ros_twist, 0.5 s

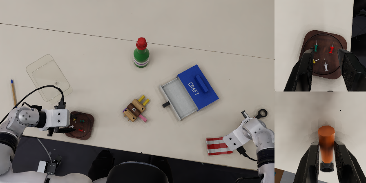R 264 -342 16, 18 -20 -96, 73 69 0, 19. L 190 228 66, 10 -67 -74, -99 -14 0, 33. Camera 88 7 970, 25 3 -97, 14 -99 0

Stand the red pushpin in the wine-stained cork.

right_twist: {linear: {x: 0.000, y: 0.000, z: 0.000}, angular: {x: 0.00, y: 0.00, z: 0.00}}
right_gripper: {position: 0.000}
left_twist: {linear: {x: -0.008, y: 0.028, z: -0.013}, angular: {x: -0.01, y: 0.01, z: -0.28}}
left_gripper: {position: 0.033}
